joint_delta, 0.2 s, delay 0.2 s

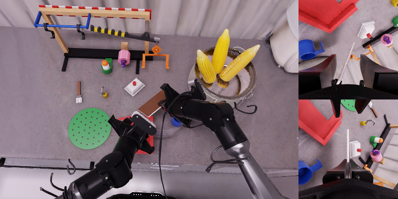R joints 23 98 -88 27 50 55, 389 -52 171, 40 54 -75, 53 53 66, 4. L joints -54 91 -73 40 48 -33, 323 35 155, 72 -14 -69, 50 78 36, 39. Camera 139 0 772, 40 -1 -91, 3 -100 2

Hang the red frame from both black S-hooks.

R508307638277541586496 L557551416255573358501
